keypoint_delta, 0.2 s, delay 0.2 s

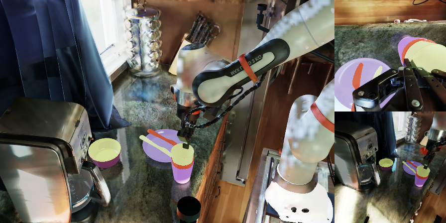R 65 703 776, -2 99 -12, -39 -12 -91, 3. Camera 835, 0 59 81, 100 0 0

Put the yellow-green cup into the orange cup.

R503509500492500497496501505
